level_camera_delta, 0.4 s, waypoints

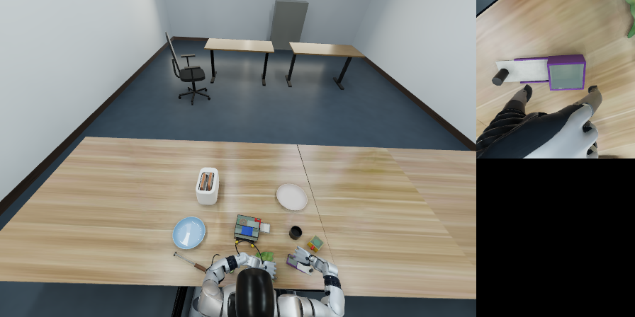R 363 1085 259, 11 98 16, -87 2 50, 69, tips 14 58 138, 16 145 132, -5 80 89, -20 82 88, -33 86 82. L 194 1132 196, -1 100 1, 98 1 -22, 72, tips -11 58 136, -15 148 129, 7 81 87, 20 83 85, 34 87 79. Camera 1147, 2 74 68, 100 -3 0

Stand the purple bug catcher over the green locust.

R489501502500497501503t500500500i500500500 L500500498500499500487t502504500i503493502
